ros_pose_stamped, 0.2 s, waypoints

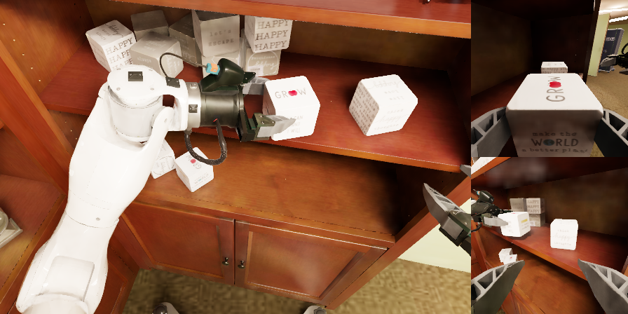R 322 -289 359, 87 46 -18, 47 -88 0, 83. L 472 -62 367, 21 -96 -21, -98 -22 0, 76. Camera 69 20 752, 60 1 -80, 1 -100 0
right_pose: {position: {x: 0.3220, y: -0.2887, z: 0.3591}, orientation: {x: -0.746, y: -0.183, z: -0.621, w: 0.156}}
right_gripper: {position: 0.0826}
left_pose: {position: {x: 0.4724, y: -0.0624, z: 0.3670}, orientation: {x: 0.606, y: -0.486, z: 0.491, w: 0.394}}
left_gripper: {position: 0.0759}

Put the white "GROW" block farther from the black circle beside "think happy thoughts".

right_pose: {position: {x: 0.3219, y: -0.2890, z: 0.3589}, orientation: {x: -0.745, y: -0.184, z: -0.622, w: 0.156}}
right_gripper: {position: 0.0840}
left_pose: {position: {x: 0.4879, y: -0.0771, z: 0.3663}, orientation: {x: 0.619, y: -0.473, z: 0.500, w: 0.378}}
left_gripper: {position: 0.0601}
